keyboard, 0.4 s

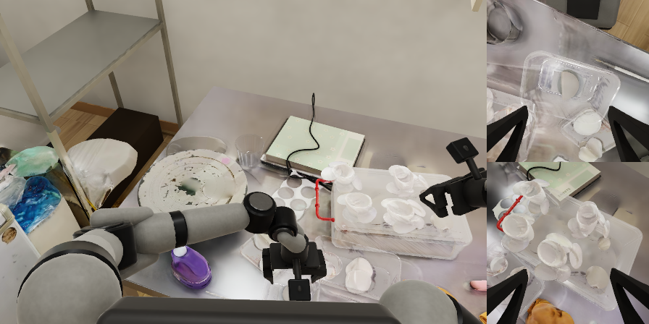R 419 652 561, -26 71 65, 93 -1 38, 90. L 91 812 444, 1 100 -9, -100 1 -1, 88. Camera 906, -2 70 71, 100 3 0

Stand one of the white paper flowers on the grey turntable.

R> x1 L> d18 r4 w1 k1 q3 l3
